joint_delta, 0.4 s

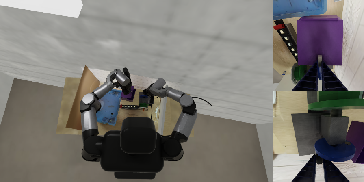R joints 94 -172 -86 -81 85 -51 -37, 433 -112 90, 0 17 -99, 2 99 17, 17. L joints -78 34 -59 -66 84 82 -33, 440 42 156, -4 -16 -99, 97 -24 0, 9. Camera 66 -12 1362, 30 0 -95, 2 -100 1

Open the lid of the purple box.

R500500500500500500500483 L543578567512583503613496
